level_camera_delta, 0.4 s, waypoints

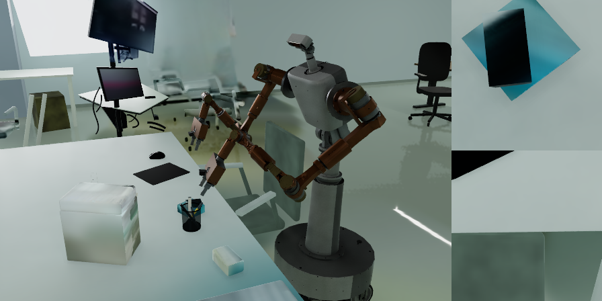R -180 756 2155, -29 95 -9, -33 -1 94, 84. L -103 764 1606, -51 86 -5, -12 -1 99, 84. Camera 877, 0 34 94, 100 0 0

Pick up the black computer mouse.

R373518553502519496500 L500500500500500500499
